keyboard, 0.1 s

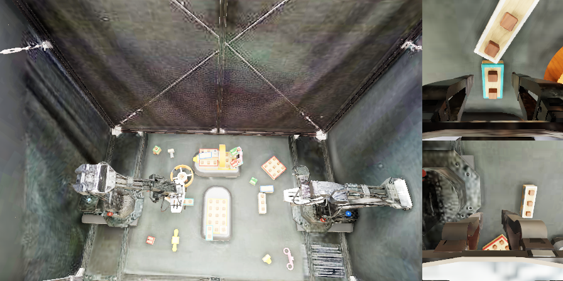R 358 1027 209, 0 100 -1, -100 0 3, 27. L -142 1196 252, 9 100 -1, 3 1 100, 52. Camera 1228, 0 90 44, 100 0 0

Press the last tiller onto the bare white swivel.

L> f3
